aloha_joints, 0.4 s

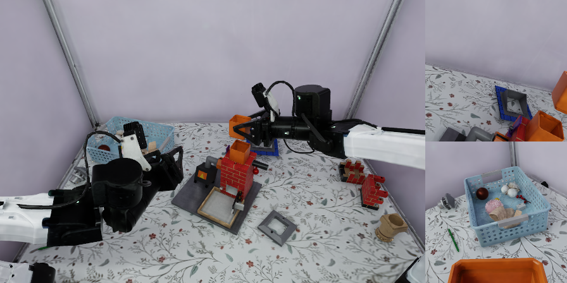R joints 34 94 68 9 -28 0, 361 -54 280, 43 87 -25, 87 -47 -13, 48. L joints -72 67 42 14 -55 -33, 229 127 297, 95 -29 -9, -23 -89 40, 61. Camera -184 17 678, 77 1 -64, 1 -100 -1
[-1.260, 1.170, 0.732, 0.245, -0.955, -0.581, 0.65, 0.596, 1.638, 1.186, 0.153, -0.496, 0.002, 0.51]

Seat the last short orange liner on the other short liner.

[-1.260, 1.170, 0.732, 0.246, -0.955, -0.581, 0.67, 0.585, 1.654, 1.082, 0.280, -0.498, -0.042, 0.38]
